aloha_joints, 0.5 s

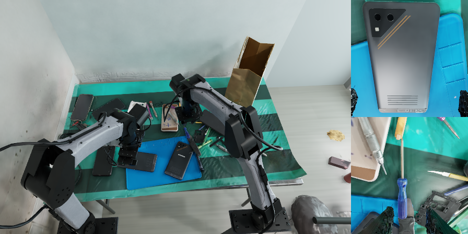R joints 31 133 120 -76 1 17, 393 -79 68, 3 -1 -100, 23 -97 2, 32. L joints -33 98 70 -60 0 -110, 261 146 67, 2 -1 -100, 98 -22 2, 94. Camera -109 5 864, 56 -3 -83, -6 -100 0
[-0.568, 1.715, 1.216, -1.040, -0.008, -1.927, 1.00, 0.537, 2.319, 2.090, -1.319, 0.023, 0.293, 0.34]

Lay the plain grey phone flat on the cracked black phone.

[-0.575, 1.738, 1.203, -1.049, 0.000, -1.944, 1.00, 0.549, 2.338, 2.078, -1.325, 0.007, 0.304, 0.33]
